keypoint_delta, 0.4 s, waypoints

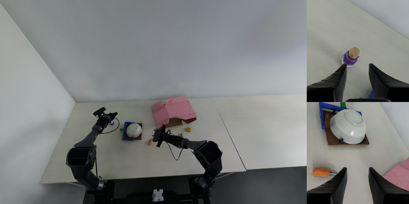R 27 885 415, -62 59 52, 29 -44 85, 34. L -338 831 519, -18 77 62, 83 -22 51, 36. Camera 987, 1 77 64, 100 -2 0

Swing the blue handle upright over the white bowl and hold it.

R465497510561541505518527490 L483535481574496487600531477
